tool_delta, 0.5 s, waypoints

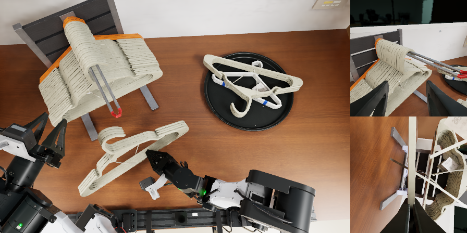R -90 776 175, -75 24 61, -23 -97 9, 6. L -277 504 187, 31 7 95, 95 -1 -31, 46. Camera 900, -1 93 36, 100 1 0

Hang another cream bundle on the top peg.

R496556463475495506494 L498501500495500493501
